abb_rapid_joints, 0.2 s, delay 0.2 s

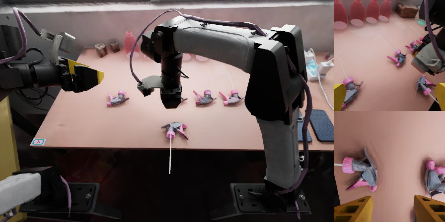R joints 45 123 111 -78 -2 -50, 291 -15 112, -3 2 -100, 100 9 -3, 43. L joints 5 58 46 -25 48 10, 287 209 243, 58 -71 -40, -64 -70 31, 91. Camera -80 -6 558, 59 0 -81, 0 -100 0
T_ROB_R: MoveAbsJ [44.7,123.3,110.7,-77.9,-2.2,-50.4], vmax, fine, tool0;
T_ROB_R: g_MoveTo 42.8;
T_ROB_L: MoveAbsJ [4.6,58.4,45.7,-25.0,48.3,10.2], vmax, fine, tool0;
T_ROB_L: g_MoveTo 91.3;

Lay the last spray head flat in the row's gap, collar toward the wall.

T_ROB_R: MoveAbsJ [46.6,122.7,109.6,-78.7,-0.7,-107.8], vmax, fine, tool0;
T_ROB_R: g_MoveTo 43.1;
T_ROB_L: MoveAbsJ [5.1,64.1,55.5,-47.0,29.7,15.9], vmax, fine, tool0;
T_ROB_L: g_MoveTo 94.4;
